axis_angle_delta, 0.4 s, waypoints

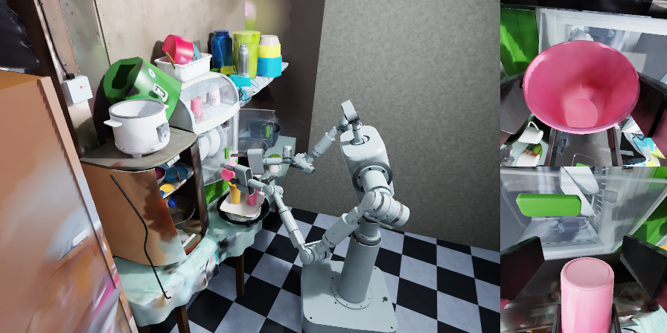R 745 -150 345, 98 -8 -15, -15 1 -99, 86. L 762 -42 340, 78 -61 -13, 16 -1 99, 73. Base. Camera 461 1327 1238, 11 -85 -52, -99 -13 0

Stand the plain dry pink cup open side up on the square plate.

right position: 0.0 -0.3 0.2; rotation: 0.38 0.56 -0.74 0.2; gripper: 8.6
left position: 0.0 0.0 0.0; gripper: 7.0
base: 0.0 0.0 0.0
